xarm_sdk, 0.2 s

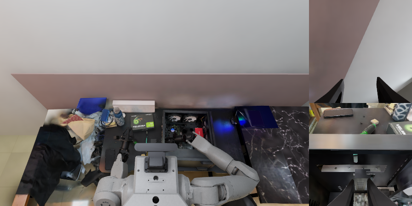R 414 -81 146, 5 88 -46, 100 -5 0, 18. L 453 193 301, 88 -24 40, -30 36 88, 44. Camera -86 2 1492, 54 0 -84, -1 -100 -1
right.set_servo_cartesian([413.9, -81.0, 146.2, 179.5, -62.4, 87.6])
right.set_gripper_position(166)
left.set_servo_cartesian([453.0, 192.7, 300.8, 65.5, 14.4, 68.4])
left.set_gripper_position(413)

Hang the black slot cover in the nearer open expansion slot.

right.set_servo_cartesian([410.9, -71.4, 143.3, 180.8, -59.8, 86.6])
right.set_gripper_position(0)
left.set_servo_cartesian([453.0, 192.5, 301.1, 65.5, 14.4, 68.4])
left.set_gripper_position(426)
